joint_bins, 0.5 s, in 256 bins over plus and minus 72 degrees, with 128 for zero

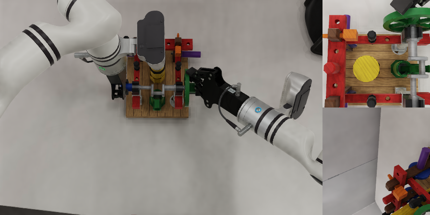R joints 33 89 -153 -72 35 -18 132, 429 -21 144, 55 76 -36, -49 -5 -87, 8. L joints -69 -95 127 51 104 81 226, 399 120 117, -1 -8 -100, -100 -9 2, 16. Camera 105 10 1018, 27 3 -96, 10 -99 0

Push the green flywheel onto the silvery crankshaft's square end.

128 129 129 127 128 130 127 0 128 128 128 128 128 128 128 0
